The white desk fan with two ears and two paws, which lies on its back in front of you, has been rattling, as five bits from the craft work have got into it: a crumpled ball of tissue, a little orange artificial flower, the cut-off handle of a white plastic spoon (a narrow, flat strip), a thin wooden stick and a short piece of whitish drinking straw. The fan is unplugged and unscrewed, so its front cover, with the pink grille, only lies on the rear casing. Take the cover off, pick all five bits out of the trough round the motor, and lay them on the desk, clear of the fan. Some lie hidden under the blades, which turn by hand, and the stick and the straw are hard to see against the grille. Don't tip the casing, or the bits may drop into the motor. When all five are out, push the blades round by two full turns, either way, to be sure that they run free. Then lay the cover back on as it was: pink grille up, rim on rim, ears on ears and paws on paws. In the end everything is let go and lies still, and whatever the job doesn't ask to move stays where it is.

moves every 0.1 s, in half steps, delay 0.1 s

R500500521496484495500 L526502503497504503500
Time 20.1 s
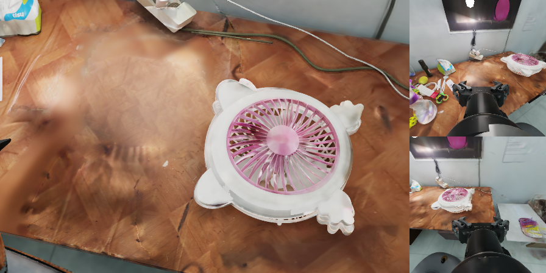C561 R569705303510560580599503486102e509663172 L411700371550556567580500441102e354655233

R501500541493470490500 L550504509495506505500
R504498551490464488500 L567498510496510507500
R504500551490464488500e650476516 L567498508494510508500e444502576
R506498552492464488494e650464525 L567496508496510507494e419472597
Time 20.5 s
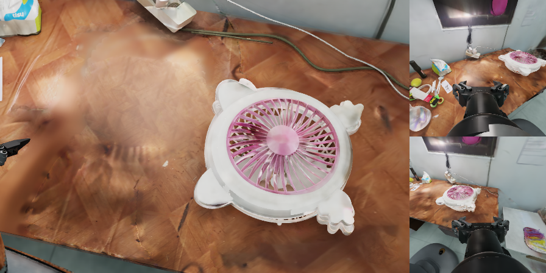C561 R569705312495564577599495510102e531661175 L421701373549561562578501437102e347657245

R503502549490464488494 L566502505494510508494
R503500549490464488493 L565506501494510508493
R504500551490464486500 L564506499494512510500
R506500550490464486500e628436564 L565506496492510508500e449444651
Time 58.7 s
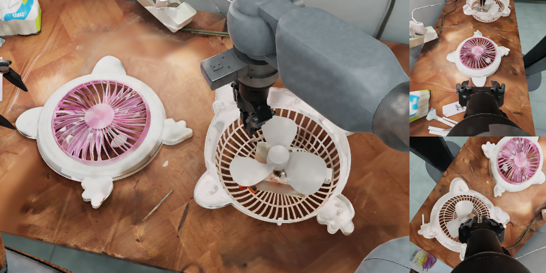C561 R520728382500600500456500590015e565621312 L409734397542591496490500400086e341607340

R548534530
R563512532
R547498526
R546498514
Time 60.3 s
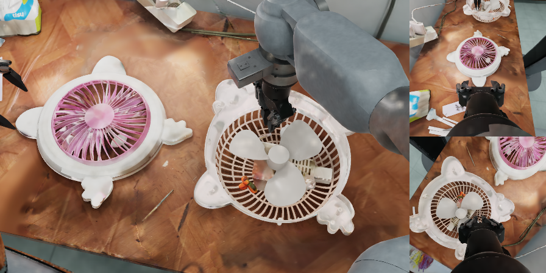C561 R529735388500600500457500590015e563625313 L409734397542591496490500400086e341607340

R487506499
R492504500
R496502501
hold
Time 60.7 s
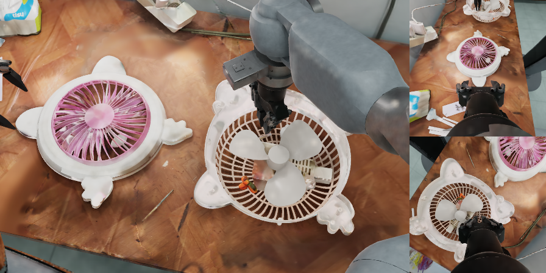C561 R527735387500600500457500590015e563626313 L409734397542591496490500400086e341607340

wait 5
R503518503500504500500
R505538505500508500500
R506540500
R504530499
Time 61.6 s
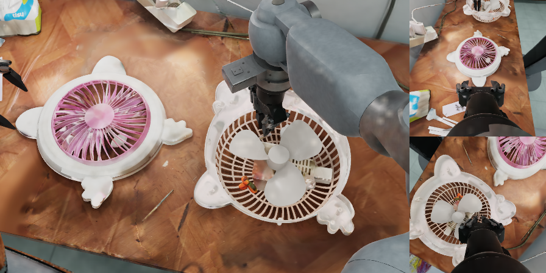C561 R528740388500600500459500591015e561628313 L409734397542591496490500400086e341607340

R502518501
R500514500
R502508499500500500485
R502504499500500500485
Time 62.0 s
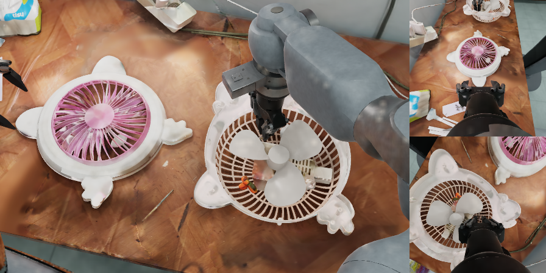C561 R528744388500600500460500592009e560630314 L409734397542591496490500400086e341607340

R502502499500500500492
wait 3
R502492499
R500482500
R503466510500508500498
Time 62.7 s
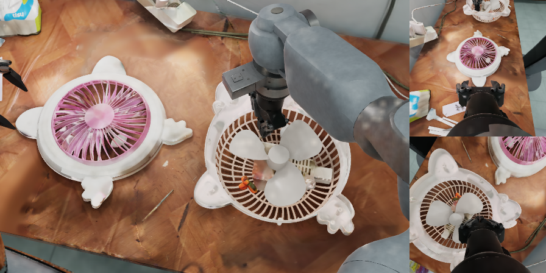C561 R528743388500600500460500591003e560630314 L409734397542591496490500400086e341607340

R503454520500516500498e502492501
R502436516500510500498e510482497
R498422509
R499406504
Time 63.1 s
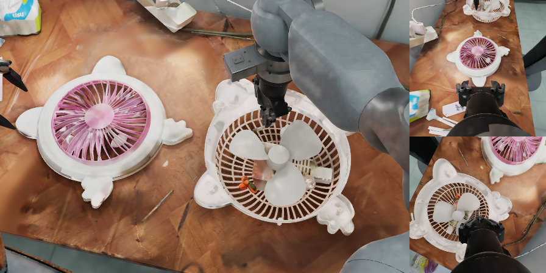C561 R529732390500600499466501594003e562626313 L409734397542591496490500400086e341607340

R497398505
R497436505
R497476505
R497498497
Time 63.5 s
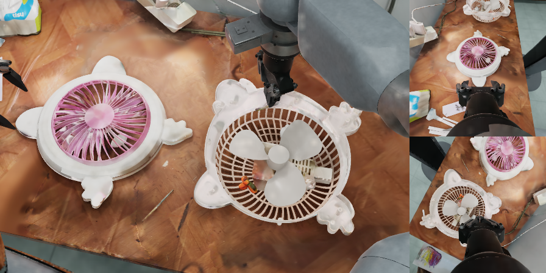C561 R529719391500600500466500594003e564620313 L409734397542591496490500400086e341607340

R499500496
hold
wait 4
R478498479500494500498
R457498458500486500498
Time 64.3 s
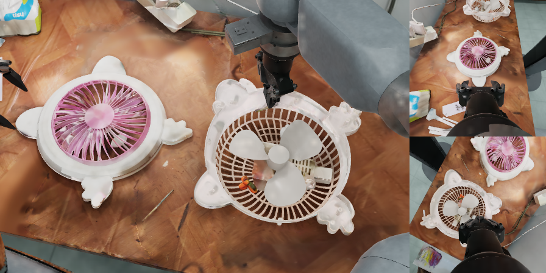C561 R528719389500600500465500594003e565619312 L409734397542591496490500400086e341607340

R447498451502480499498
R447496451502482499498
R446496449500482500498e505476496
R447496451500480500498e502474499
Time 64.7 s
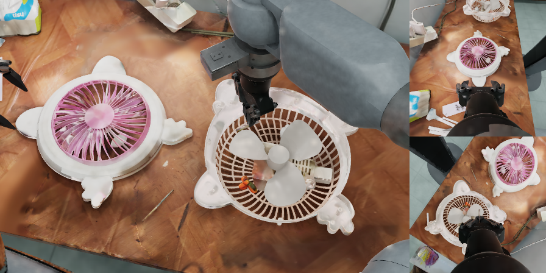C561 R518719379500600500455500589003e567618310 L409734397542591496490500400086e341607340

R451496451502480499498
R447498451502482499498
R449498450500482500498
R447496452500482500498
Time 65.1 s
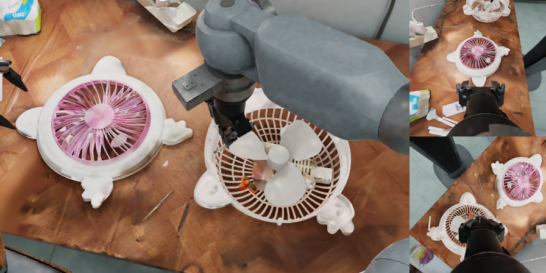C561 R508719369500600500444500583003e568615310 L409734397542591496490500400086e341607340

R445496451500482500498
R445496451501480502498
R447500451502480501498e487484512
R447502451502480499498e482484516
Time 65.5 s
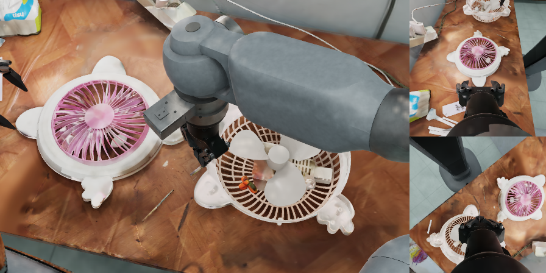C561 R497719359500600500434500575003e566614311 L409734397542591496490500400086e341607340

R448500448499478498498
R449510452500476500498
R450520454500476500498
R454524455500478500498
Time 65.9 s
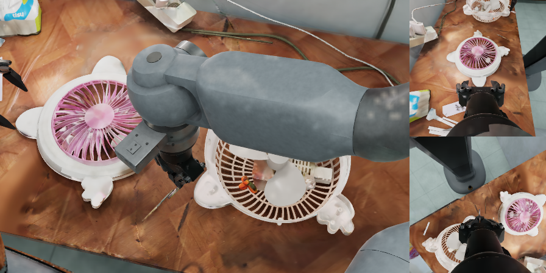C561 R487720349500600500424500565003e562613314 L409734397542591496490500400086e341607340

R466542466500478500498
R475560478500480500498
R483560482498484501498
R492560492500484500498e493554498
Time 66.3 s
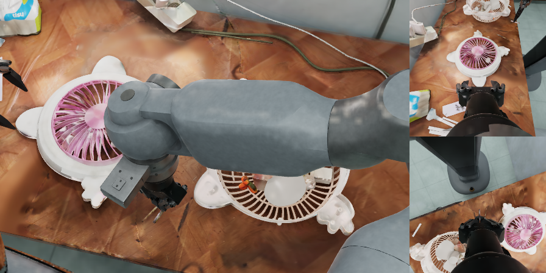C561 R480731342500600500414500551003e558620317 L409734397542591496490500400086e341607340

R498568501500484500498e496564495
R496566495498488501498
R501550502500494500498
R498540501e499542490
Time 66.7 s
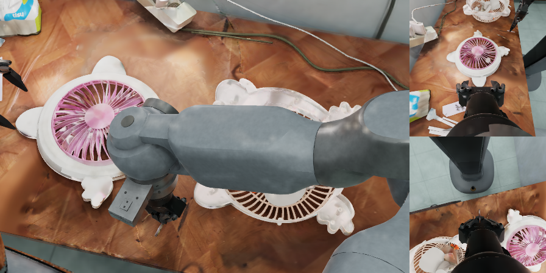C561 R480742342500600500410500544003e556628317 L409734397542591496490500400086e341607340

R501522502500498500514e503534489
R498508499499500502514
R500498506501500502511
R500500506
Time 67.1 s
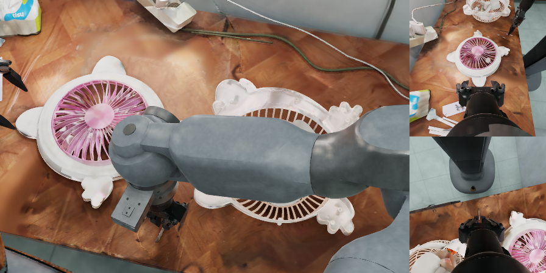C561 R480746342500600499409500543014e556633316 L409734397542591496490500400086e341607340

R499500504
R497500505
hold
R499480502
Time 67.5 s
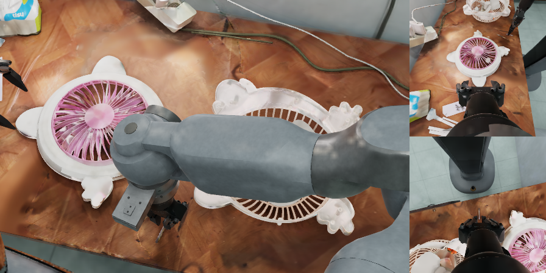C561 R480746342500600500410500543015e557632316 L409734397542591496490500400086e341607340

R500460500
R501430502
R501412502
R499404504e516458498
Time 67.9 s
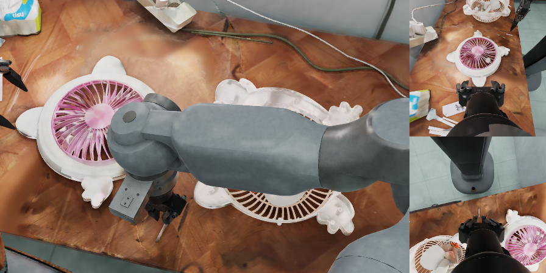C561 R479736342500600499410500543015e558628316 L409734397542591496490500400086e341607340

R499406502e514454498
R498444501
R501480504
R503500497
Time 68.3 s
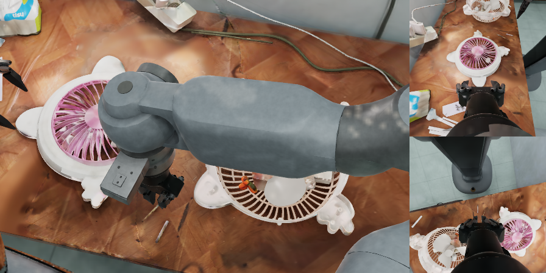C561 R479722343499600500409499543015e561620315 L409734397542591496490500400086e341607340

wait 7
R526492511500488500500
R554484522500476500500
R554484529502480499500
R554492529502480499500e522462483
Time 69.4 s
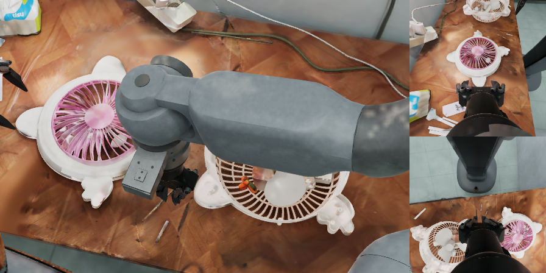C561 R486720344500600499405500532015e565617313 L409734397542591496490500400086e341607340

R560498529502476499500e526462480
R562498530501482498500
R558500528500480500506
R562500530500476500506
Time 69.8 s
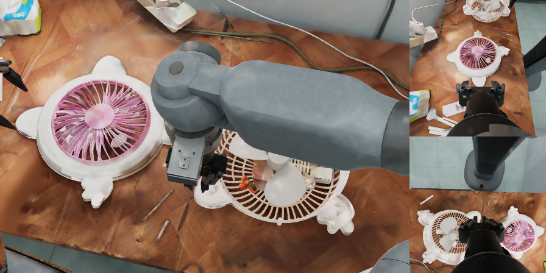C561 R497719350499600499401500513017e570612308 L409734397542591496490500400086e341607340

R559500527502482499505
R558500528502480499505
R562500528500474500500
R558500528500480500500
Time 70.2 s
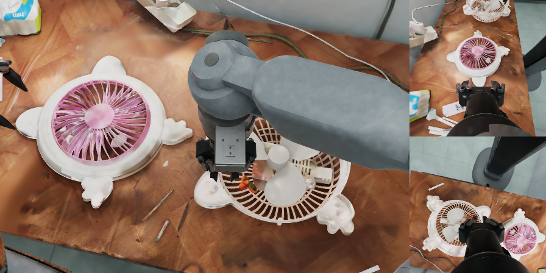C561 R508719354500600500400500498023e574610304 L409734397542591496490500400086e341607340

R550520523500486500500
R543536521500486500500e501500498
R532536510498490501500e495488505
R518532505
